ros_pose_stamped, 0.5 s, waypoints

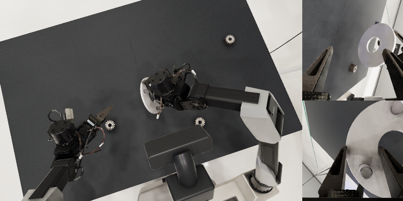R 417 -12 171, 56 34 -75, -70 -29 -65, 45. L 375 157 159, 52 -70 -49, 20 -45 87, 68. Camera 228 36 930, 18 -6 -98, -31 -95 0
right_pose: {position: {x: 0.4174, y: -0.0118, z: 0.1708}, orientation: {x: -0.788, y: 0.506, z: -0.151, w: 0.316}}
right_gripper: {position: 0.0454}
left_pose: {position: {x: 0.3749, y: 0.1568, z: 0.1588}, orientation: {x: 0.832, y: 0.226, z: 0.185, w: 0.472}}
left_gripper: {position: 0.0678}

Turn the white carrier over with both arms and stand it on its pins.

right_pose: {position: {x: 0.4814, y: 0.0182, z: 0.2139}, orientation: {x: -0.664, y: 0.567, z: -0.068, w: 0.482}}
right_gripper: {position: 0.0013}
left_pose: {position: {x: 0.4230, y: 0.1021, z: 0.1572}, orientation: {x: 0.762, y: 0.307, z: 0.068, w: 0.567}}
left_gripper: {position: 0.0634}
